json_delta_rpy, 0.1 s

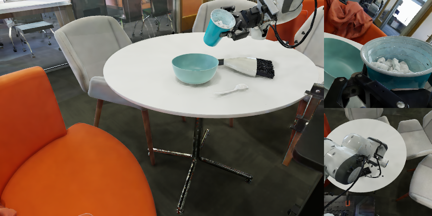R 590 -119 165, 52 85 -8, 73 -39 57, 82. Camera 190 615 354, 58 -60 -56, -74 -67 -5

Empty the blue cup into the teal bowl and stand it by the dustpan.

{"arm": {"position": {"x": 5.6, "y": 12.3, "z": -0.7}, "rotation": {"roll": -1.2, "pitch": -2.3, "yaw": -0.4}}}
